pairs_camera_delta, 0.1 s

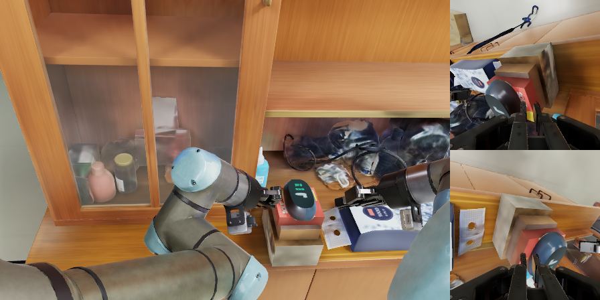R 277 125 865, -64 30 71, -77 -21 -60, 11. L 101 125 855, 50 30 81, -87 21 46, 13. Camera 816, 6 -79 -62

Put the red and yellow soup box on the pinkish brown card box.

R: position x=+17 y=+9 z=-57 rotation rx=+0.0 ry=+0.0 rz=-0.1 grip=+42 | L: position x=-5 y=+9 z=-61 grip=+41
